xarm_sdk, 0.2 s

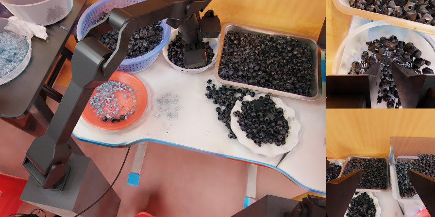R 349 -309 298, 79 -2 -61, -1 -100 2, 86. L 469 11 40, 25 -26 -93, -94 -28 -18, 18. Camera -123 -3 712, 47 10 -88, 21 -98 0
right.set_servo_cartesian([349.3, -309.2, 298.0, 178.0, -52.6, 1.2])
right.set_gripper_position(850)
left.set_servo_cartesian([469.2, 10.9, 39.9, -169.3, -18.5, -76.8])
left.set_gripper_position(174)

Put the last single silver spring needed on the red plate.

right.set_servo_cartesian([349.3, -309.3, 298.0, 177.9, -52.7, 1.2])
left.set_servo_cartesian([466.2, 8.6, 51.6, -168.9, -19.9, -75.0])
left.set_gripper_position(251)
